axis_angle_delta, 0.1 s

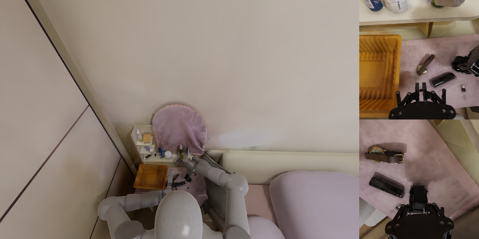R 477 -31 47, 6 9 -99, 77 -64 -1, 20. L 413 100 91, 67 -1 -74, 0 -100 1, 7. Camera -48 -10 1288, 70 5 -71, 4 -100 -3

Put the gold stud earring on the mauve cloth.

right position: 0.1 -0.1 0.0; rotation: 0.25 -0.70 -0.67 0.4; gripper: 0.0
left position: -0.3 0.0 -5.4; rotation: 0.60 0.55 0.58 0.6; gripper: 0.0
